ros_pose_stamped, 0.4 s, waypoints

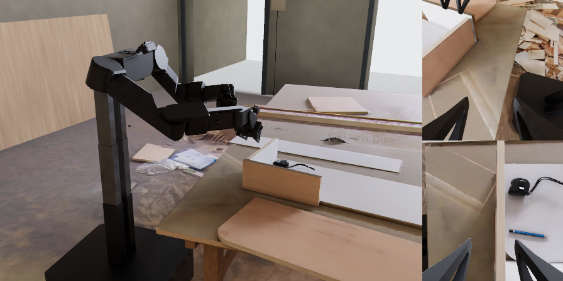R 552 46 194, 10 58 -81, 98 -18 -1, 54. L 365 264 217, 25 -78 -57, -95 -31 1, 54. Camera 982 -1669 829, -32 88 -34, 94 34 0
right_pose: {position: {x: 0.5518, y: 0.0455, z: 0.1941}, orientation: {x: -0.733, y: -0.607, z: -0.232, w: 0.201}}
right_gripper: {position: 0.0536}
left_pose: {position: {x: 0.3647, y: 0.2641, z: 0.2165}, orientation: {x: 0.716, y: -0.520, z: 0.374, w: 0.276}}
left_gripper: {position: 0.0541}

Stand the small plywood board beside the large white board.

finished: true
